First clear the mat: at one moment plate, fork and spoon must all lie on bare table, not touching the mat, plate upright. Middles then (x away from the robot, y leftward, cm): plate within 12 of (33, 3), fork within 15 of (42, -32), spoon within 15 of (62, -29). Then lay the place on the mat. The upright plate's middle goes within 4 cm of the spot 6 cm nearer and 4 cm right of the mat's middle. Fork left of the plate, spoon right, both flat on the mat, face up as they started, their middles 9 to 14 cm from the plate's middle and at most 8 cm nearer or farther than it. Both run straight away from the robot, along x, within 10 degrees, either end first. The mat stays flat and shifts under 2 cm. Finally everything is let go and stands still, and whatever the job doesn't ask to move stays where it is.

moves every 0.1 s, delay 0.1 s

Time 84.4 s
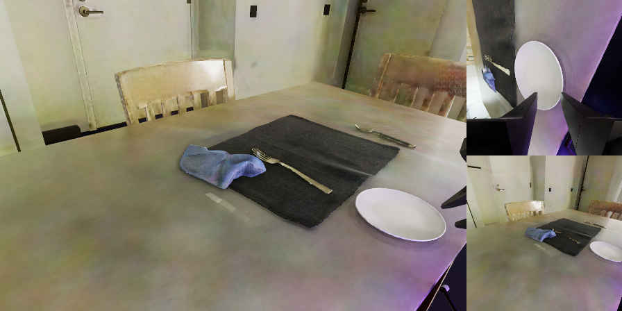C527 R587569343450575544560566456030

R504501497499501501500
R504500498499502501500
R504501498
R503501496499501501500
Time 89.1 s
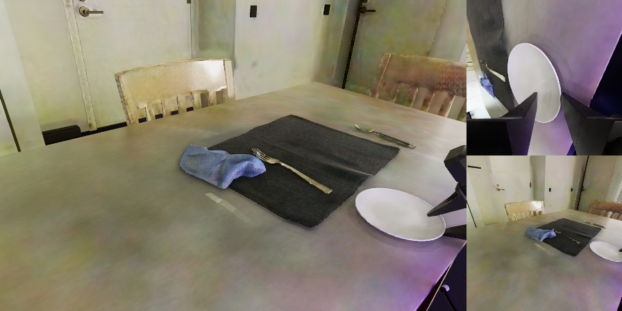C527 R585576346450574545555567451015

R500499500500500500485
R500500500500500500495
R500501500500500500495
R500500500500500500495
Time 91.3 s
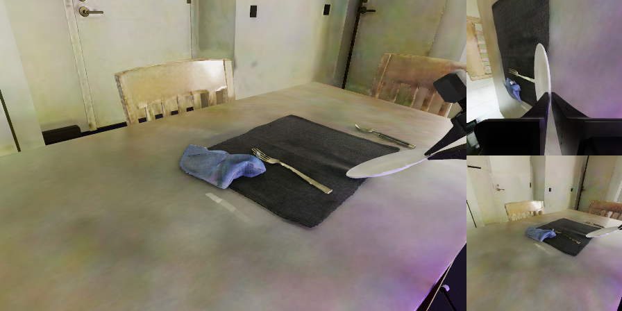C527 R580551359453575547553566447002

R494498515500502501498
R496498512
R496497512
R494497513501501500498
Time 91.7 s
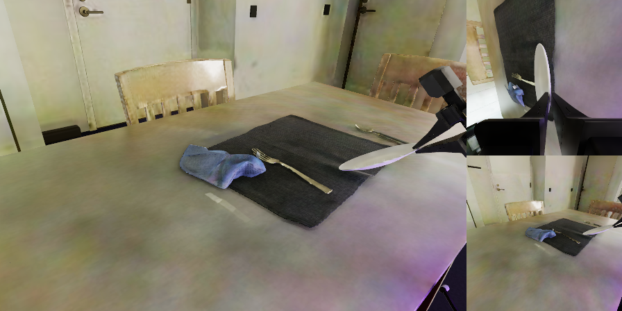C527 R578551364455575548551566445002

R493497515
R493498515501502501498
R494497515
R494497515
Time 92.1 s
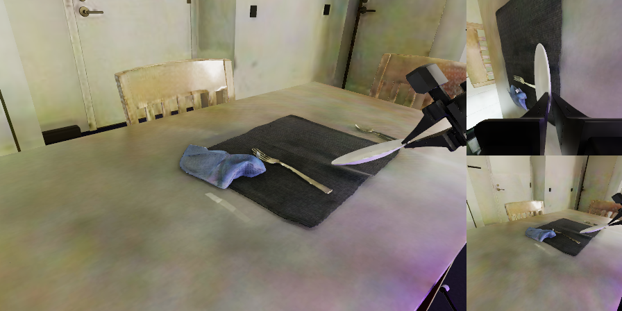C527 R575551370455575549550566445002

R494497515500502500498
R495498512
R494497512
R495498513
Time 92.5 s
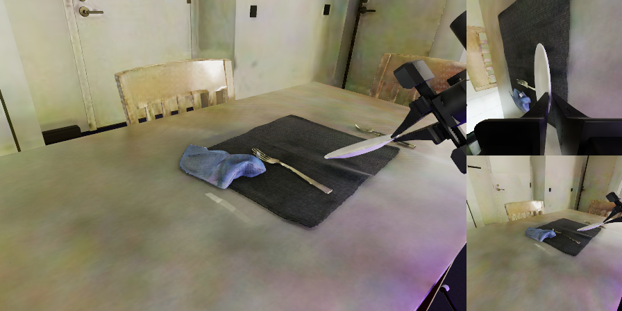C527 R573551374457575549550566443002

R494497516501501501498
R494498515
R493497515501501501498
R494497515
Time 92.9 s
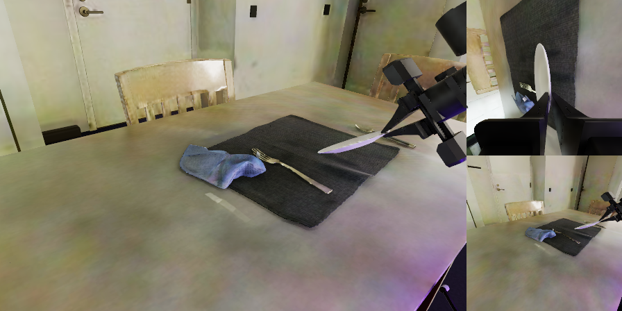C527 R571551380457575550549566443002

R494496515501502500498
R496497512
R495500511
R495501513
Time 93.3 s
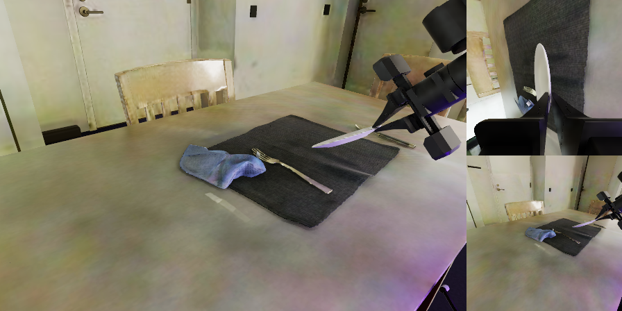C527 R569551385458575551548566442002

R494502515500501501498
R494502515
R494502514
R495502515501501501498
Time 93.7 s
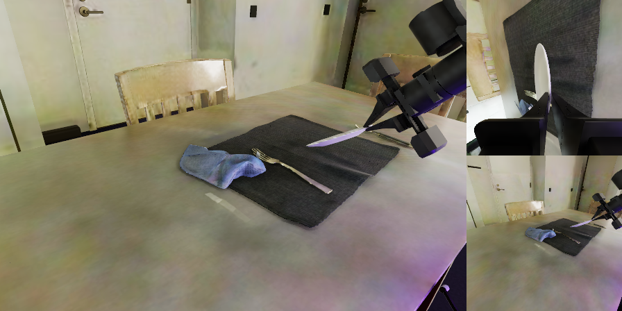C527 R567553390458575551548566441002

R495502515
R496506509501501500498
R498511504
R499513501
